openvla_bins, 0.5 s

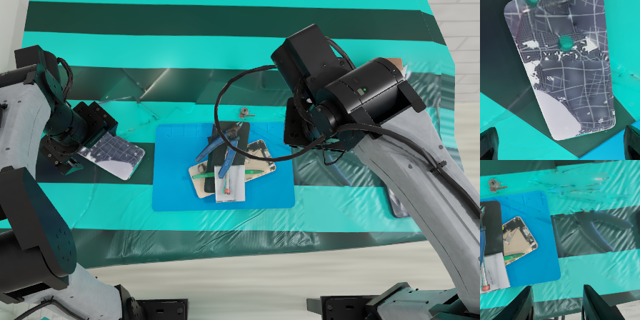R 116 -46 634, 4 2 100, 99 10 -4, 34. L -287 -24 790, 9 30 95, 67 -72 16, 85. Camera 814, 0 -31 -95

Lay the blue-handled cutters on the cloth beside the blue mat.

88 128 147 120 132 137 87 130 130 110 133 141 143 222
